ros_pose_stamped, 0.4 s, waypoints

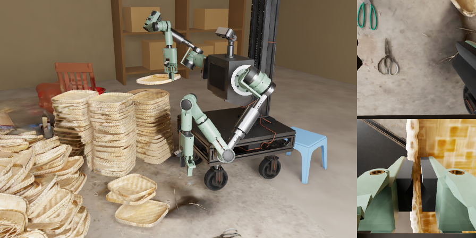R 245 -241 641, -5 3 -100, 53 -84 -5, 6. L 413 457 352, 1 1 -100, 1 -100 -1, 75. Camera 895 1678 1094, -32 -88 -34, -94 34 0
right_pose: {position: {x: 0.2453, y: -0.2413, z: 0.6406}, orientation: {x: -0.960, y: -0.278, z: 0.022, w: 0.021}}
right_gripper: {position: 0.0061}
left_pose: {position: {x: 0.4130, y: 0.4571, z: 0.3519}, orientation: {x: -1.000, y: -0.003, z: -0.003, w: 0.004}}
left_gripper: {position: 0.0754}

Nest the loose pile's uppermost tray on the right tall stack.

right_pose: {position: {x: 0.2989, y: -0.3547, z: 0.5369}, orientation: {x: -0.960, y: -0.278, z: 0.031, w: -0.002}}
right_gripper: {position: 0.0000}
left_pose: {position: {x: 0.4128, y: 0.4573, z: 0.3519}, orientation: {x: -1.000, y: -0.003, z: -0.003, w: 0.004}}
